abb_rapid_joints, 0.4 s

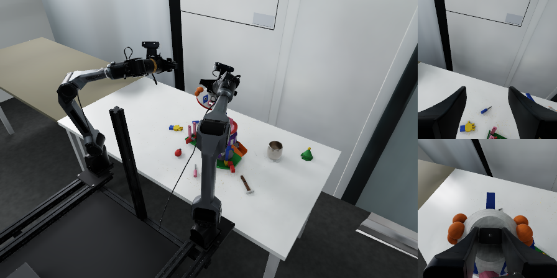R joints 23 106 -105 33 51 -14, 440 -14 332, 48 63 -61, 54 -76 -36, 30. L joints -47 76 -81 65 64 -78, 358 181 433, 92 21 -33, 26 -96 13, 57. Camera -458 -636 948, 63 45 -63, 59 -81 1
T_ROB_R: MoveAbsJ [23.1,105.8,-105.3,32.7,51.1,-14.0], vmax, fine, tool0;
T_ROB_R: g_MoveTo 29.8;
T_ROB_L: MoveAbsJ [-47.1,75.7,-81.2,64.8,64.3,-78.1], vmax, fine, tool0;
T_ROB_L: g_MoveTo 57.3;

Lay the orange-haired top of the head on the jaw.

T_ROB_R: MoveAbsJ [20.0,99.5,-96.8,26.1,51.6,-24.9], vmax, fine, tool0;
T_ROB_R: g_MoveTo 16.4;
T_ROB_L: g_MoveTo 57.0;
